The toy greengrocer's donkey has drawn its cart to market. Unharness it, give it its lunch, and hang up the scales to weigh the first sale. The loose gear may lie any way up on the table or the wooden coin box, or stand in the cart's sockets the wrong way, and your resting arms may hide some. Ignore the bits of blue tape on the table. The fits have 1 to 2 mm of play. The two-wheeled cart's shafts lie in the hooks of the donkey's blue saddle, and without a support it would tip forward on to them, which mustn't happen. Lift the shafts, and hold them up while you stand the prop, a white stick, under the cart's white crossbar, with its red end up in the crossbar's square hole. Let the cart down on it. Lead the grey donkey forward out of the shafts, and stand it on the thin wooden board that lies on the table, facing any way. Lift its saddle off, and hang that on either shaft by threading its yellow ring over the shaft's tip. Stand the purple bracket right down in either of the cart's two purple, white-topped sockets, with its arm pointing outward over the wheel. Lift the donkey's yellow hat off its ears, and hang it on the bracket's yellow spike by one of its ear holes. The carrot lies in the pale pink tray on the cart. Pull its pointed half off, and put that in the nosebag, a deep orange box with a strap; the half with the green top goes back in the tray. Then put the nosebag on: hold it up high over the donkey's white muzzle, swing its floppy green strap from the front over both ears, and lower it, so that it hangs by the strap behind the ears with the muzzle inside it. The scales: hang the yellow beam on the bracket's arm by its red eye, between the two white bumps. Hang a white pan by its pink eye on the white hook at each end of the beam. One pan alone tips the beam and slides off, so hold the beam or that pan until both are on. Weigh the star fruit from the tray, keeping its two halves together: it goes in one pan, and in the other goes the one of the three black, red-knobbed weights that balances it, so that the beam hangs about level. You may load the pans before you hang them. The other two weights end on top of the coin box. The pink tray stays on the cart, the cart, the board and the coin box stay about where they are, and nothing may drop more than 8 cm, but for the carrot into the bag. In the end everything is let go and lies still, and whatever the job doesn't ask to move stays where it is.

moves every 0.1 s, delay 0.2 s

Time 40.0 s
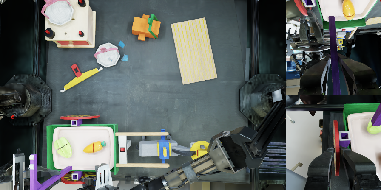C588 R449687182418557498497500600007 L441657201582557502500496600012

L501508539503499501490
L501508538
L500508538501499500490
L500509538
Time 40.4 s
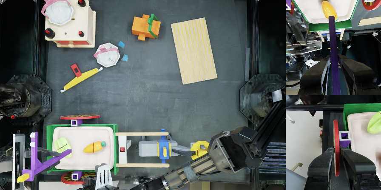C588 R449687182418557498497500600007 L441658214581558502501496600012

L500509536501498501490
L500509535500497501490
L500512529
L500515525501498500490
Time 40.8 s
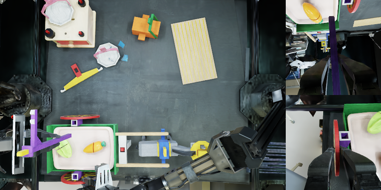C588 R449687182418557498497500600007 L441658226581558501499499600012

L501519515
L501522507
L501517503
L501511501
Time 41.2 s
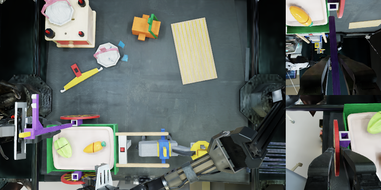C588 R449687182418557498497500600007 L441662232582558501498500600012

L501508502
L501507501
L501507502
L501507502
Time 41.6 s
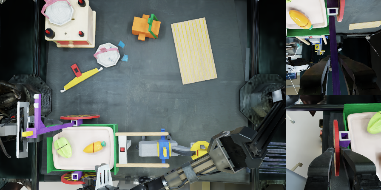C588 R449687182418557498497500600007 L441663232582558501499500600012

L501506501
L501503500
hold
hold
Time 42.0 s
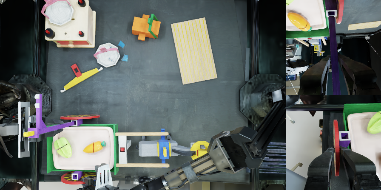C588 R449687182418557498497500600007 L441664232581558503498498600012

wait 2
L500501500
L500502501
L500503501499500500490
L501503500
